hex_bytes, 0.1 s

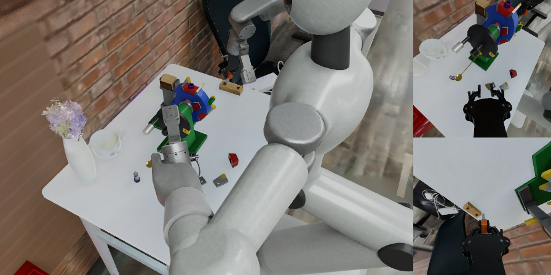R 79 843 1105, -11 97 23, -91 0 -42, 14. L -78 833 683, -5 75 66, 97 -11 20, 27. Camera 983, 0 73 68, 100 0 0

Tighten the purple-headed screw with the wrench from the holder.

81D8427C87C1816725FFF8008008008008008009D5
